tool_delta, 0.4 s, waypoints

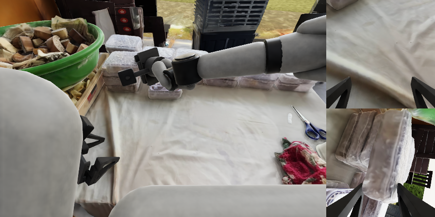R -85 297 497, -56 41 72, -25 -91 33, 44. L -157 392 227, 63 54 56, 67 1 -75, 79. Base. Camera 455, -1 71 70, 100 1 0

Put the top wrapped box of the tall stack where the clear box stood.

R459427377500509496456 L500500500500500500501 B500500500
